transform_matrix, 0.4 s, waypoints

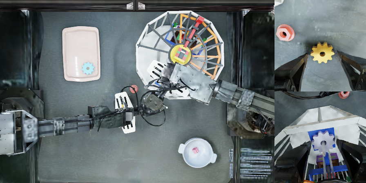R 136 -110 129, -4 1 -100, 58 82 -1, 52. L 15 39 17, 2 -8 -100, -97 -23 -1, 60. Camera 113 0 897, -3 -1 -100, 0 -100 1
right matrix: -0.817 0.576 -0.039 0.136 0.576 0.817 0.011 -0.110 0.038 -0.013 -0.999 0.129; gripper: 0.052
left matrix: 0.233 -0.972 0.024 0.015 -0.969 -0.234 -0.079 0.039 0.082 -0.005 -0.997 0.017; gripper: 0.060

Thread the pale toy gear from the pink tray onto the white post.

right matrix: -0.817 0.576 -0.039 0.136 0.576 0.817 0.011 -0.110 0.038 -0.014 -0.999 0.129; gripper: 0.040
left matrix: 0.231 -0.973 0.029 -0.002 -0.968 -0.233 -0.097 0.064 0.101 -0.006 -0.995 0.049
